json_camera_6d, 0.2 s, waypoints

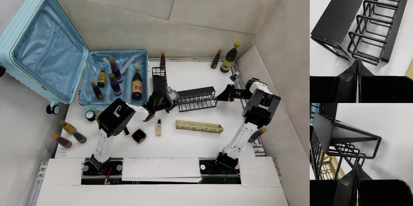R 380 -31 1030, -81 -12 57, 56 10 82, 0. L 133 6 1039, 86 -22 45, 44 77 -46, 0. Camera 953, -1 -50 -87
{"right": {"position": [0.380, -0.031, 1.030], "rotation": [0.159, -0.987, 0.016, 0.560, 0.104, 0.822], "gripper": 0.000}, "left": {"position": [0.133, 0.006, 1.039], "rotation": [0.246, -0.598, -0.762, 0.438, 0.770, -0.464], "gripper": 0.000}}

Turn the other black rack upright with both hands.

{"right": {"position": [0.342, -0.040, 0.981], "rotation": [0.205, -0.968, 0.146, 0.428, 0.223, 0.876], "gripper": 0.000}, "left": {"position": [0.146, -0.003, 0.997], "rotation": [0.217, -0.584, -0.782, 0.402, 0.784, -0.473], "gripper": 0.000}}
